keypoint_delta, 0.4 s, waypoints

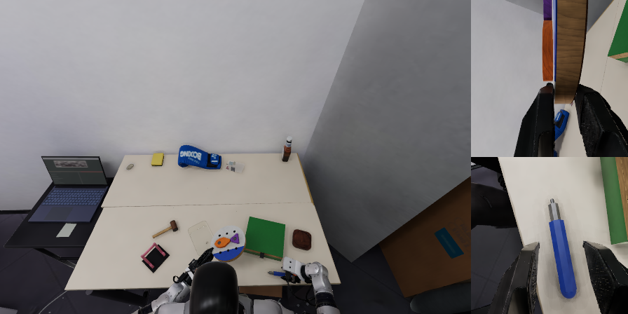R 207 975 233, -61 77 17, 28 1 96, 36. L -92 830 272, 65 -9 75, 29 95 -14, 16. Camera 1023, 0 73 69, 100 0 0

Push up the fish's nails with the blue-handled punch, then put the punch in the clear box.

R500500500501500504498500496 L500500499495481502504512497
